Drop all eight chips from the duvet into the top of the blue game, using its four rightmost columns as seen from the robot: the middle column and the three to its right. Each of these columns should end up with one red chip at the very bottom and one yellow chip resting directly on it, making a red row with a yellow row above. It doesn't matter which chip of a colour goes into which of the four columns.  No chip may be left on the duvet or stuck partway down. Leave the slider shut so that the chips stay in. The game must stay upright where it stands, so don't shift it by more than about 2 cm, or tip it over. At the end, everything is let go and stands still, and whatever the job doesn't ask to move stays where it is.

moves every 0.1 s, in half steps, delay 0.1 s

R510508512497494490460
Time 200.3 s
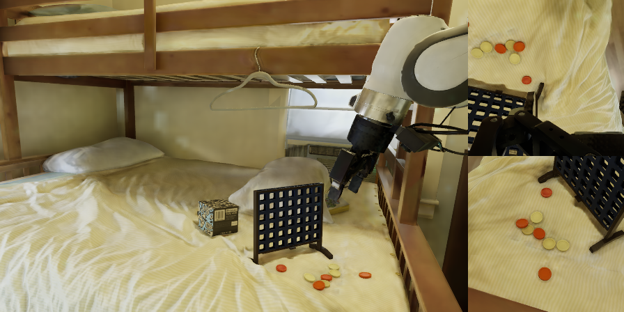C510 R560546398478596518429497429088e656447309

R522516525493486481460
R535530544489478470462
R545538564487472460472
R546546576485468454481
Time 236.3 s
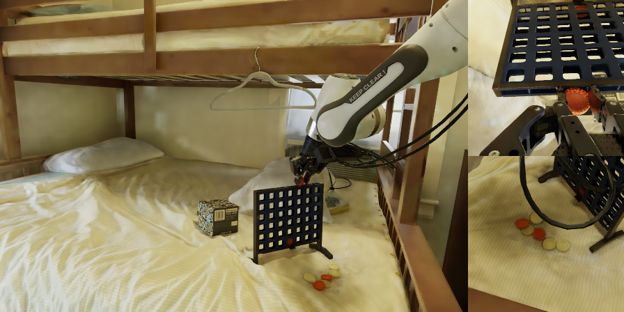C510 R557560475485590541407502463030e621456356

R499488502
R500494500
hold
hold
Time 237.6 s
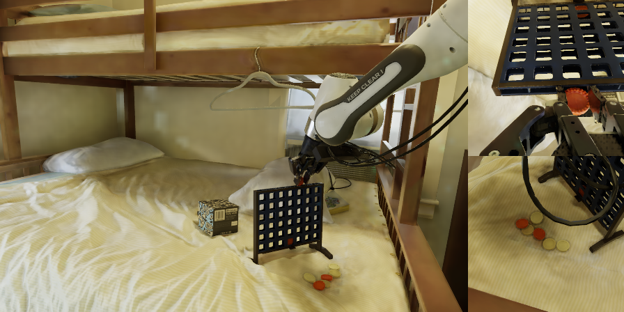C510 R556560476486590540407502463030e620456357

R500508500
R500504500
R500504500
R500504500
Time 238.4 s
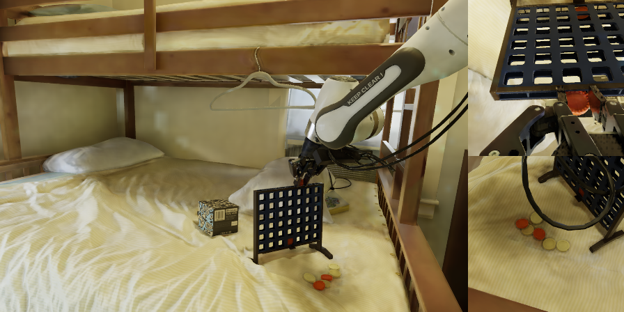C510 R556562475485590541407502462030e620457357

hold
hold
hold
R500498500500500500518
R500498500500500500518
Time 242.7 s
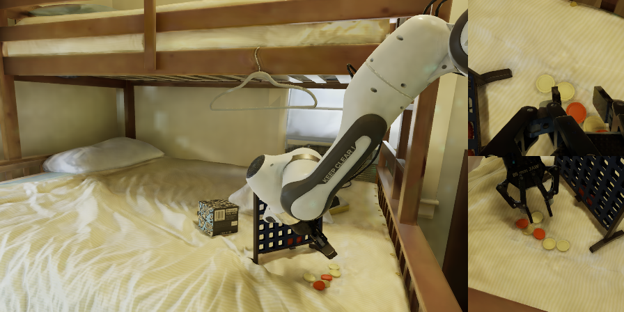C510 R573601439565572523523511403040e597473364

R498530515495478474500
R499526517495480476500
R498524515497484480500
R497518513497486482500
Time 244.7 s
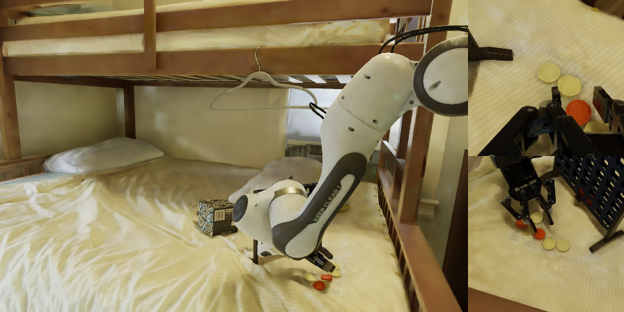C510 R573611441573560532541498409040e588485366

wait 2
R516508504
R527516509502500501500
R529518508
R531526508
R526530505
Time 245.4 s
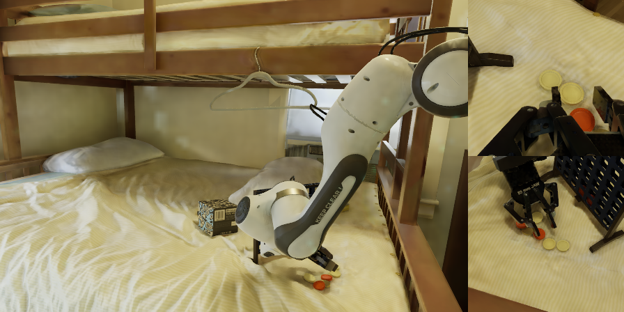C510 R576612443574558532541498409040e588486366

R524530504
R520530505502502506500
R518528503502502506500
R515530502502502508500
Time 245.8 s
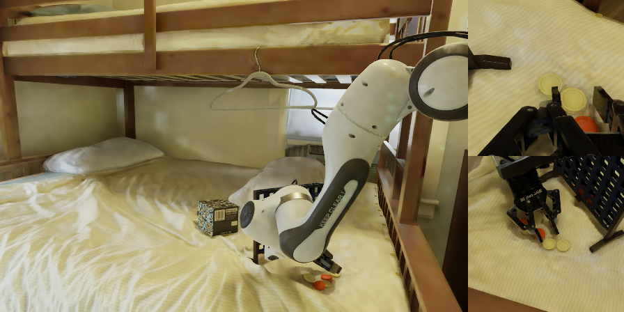C510 R579614444575558533542497409040e587487367

R511528501502502508500
R508528500502502508500
R506526498502502508500
R504522499502502508500
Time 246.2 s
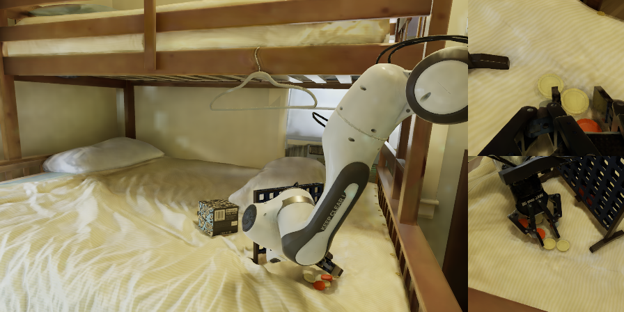C510 R580616444575558533542497409040e587488368

R504518499502502508500
R502516499502502508500
R502514499502502508500
R502514499502502508460
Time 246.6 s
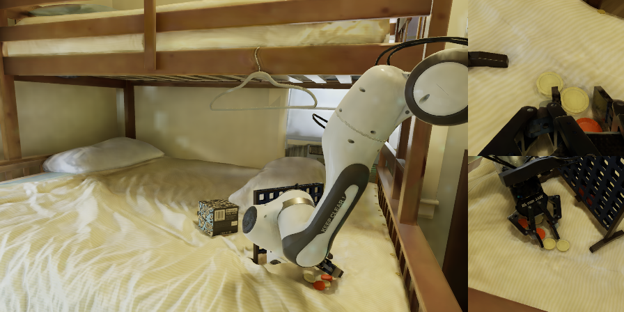C510 R580617444575558533542497409040e587488368

R504512499502502506460
R503508497501502504463
R503506495501502502471
R500504494501500502471
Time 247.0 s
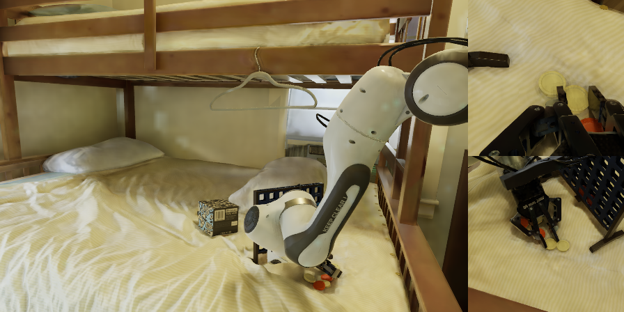C510 R581618445574559533541499409029e588489369

R500504494499500502471
R500504494
R500502494
R500502494
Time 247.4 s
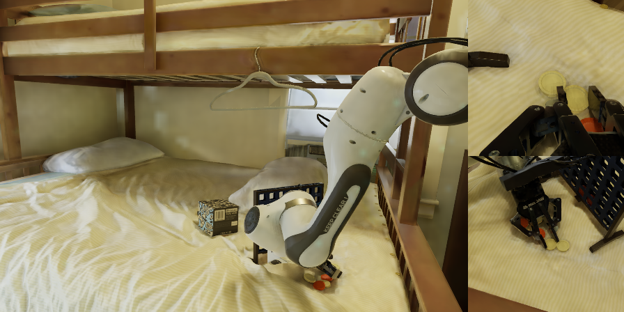C510 R581619445574559533541500409029e588488369

R500502494
R500502494
R500502494
R500502494
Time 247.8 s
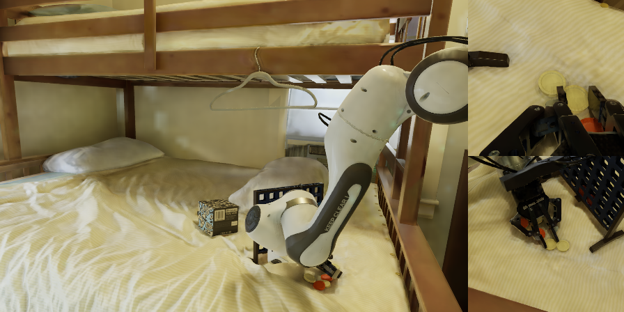C510 R581619445573560533541500409029e588488369

R501502496
R501502496
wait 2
R499484498502508508490
R498468499507514517490
R494442502510524528490
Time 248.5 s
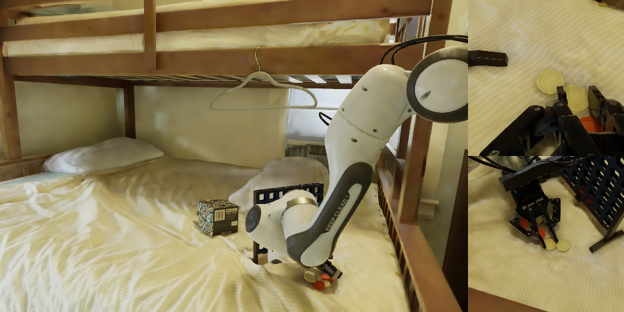C510 R581619444573561533540501409029e589487369

R490420503515532537490
R488398510516536541490
R487386512518536543490
R485384513518536543490
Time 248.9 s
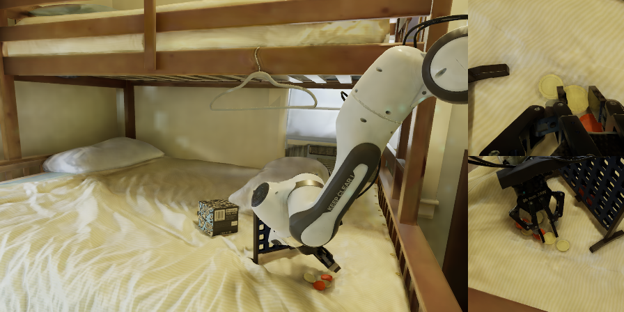C510 R579614444566570527528510405029e593481368

R484388511518536543490
R482394511518536541490
R480398512518536541490
R479402514518536541490
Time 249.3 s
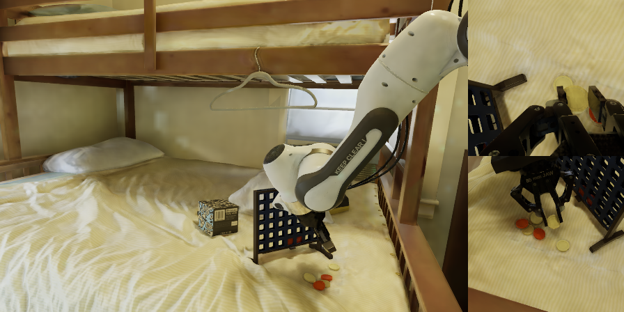C510 R576600447554581523507522403029e603470365

R477402515516536541490
R476404517516536541490
R474404518516536541490
R472404520516534541490
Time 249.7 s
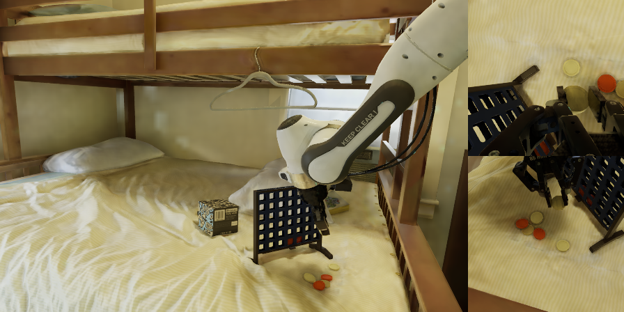C510 R571587450537591521481530406029e611462360

R472406520516534541490
R471408523516536541490
R470410525516536541490
R468412528516536541490
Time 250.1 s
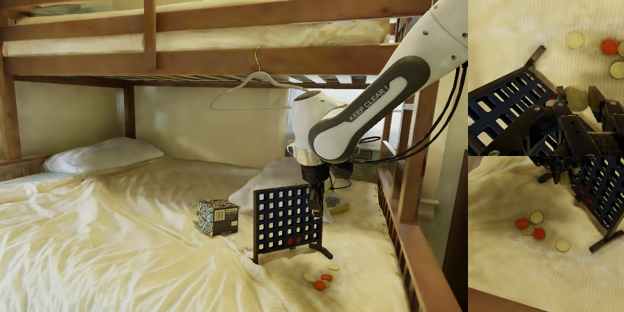C510 R566576453522595523461531413029e617457356

R468412528516534541490
R467416530516534541490
R465418532515534539490
R465422537513534540490
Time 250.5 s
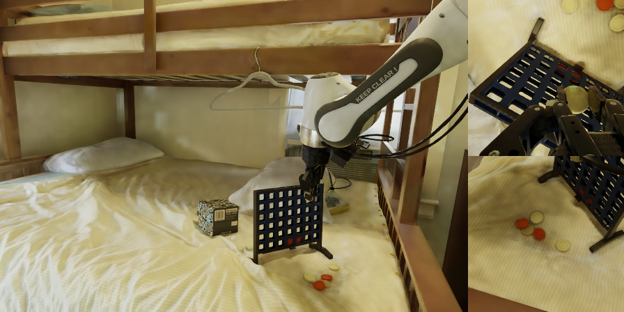C510 R561565458505595529440527424029e622454352

R462424542513534540490
R462434548513534540490
R462446550513532538490
R472460541510524528490
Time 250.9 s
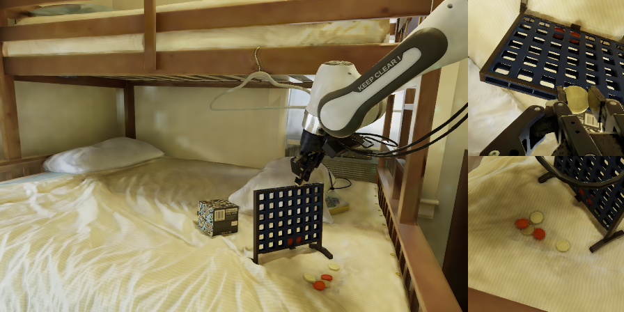C510 R553555464489592538422516440029e624452350

R477484537508520523490
R482502534507518517490
R484514531504514515490
R486518531504512513490
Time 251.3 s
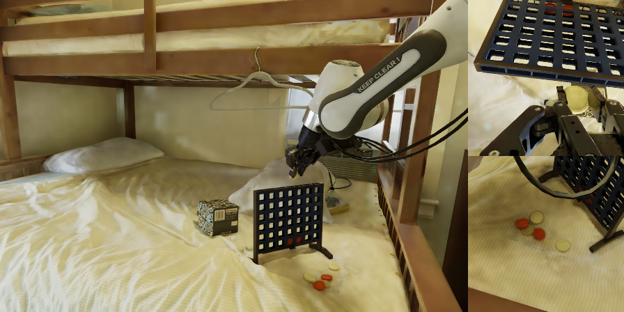C510 R550552468481588544414507449029e624453351

R487514528503508510490
R492512525504508507490
R493512521504508505490
R497512518504506505490
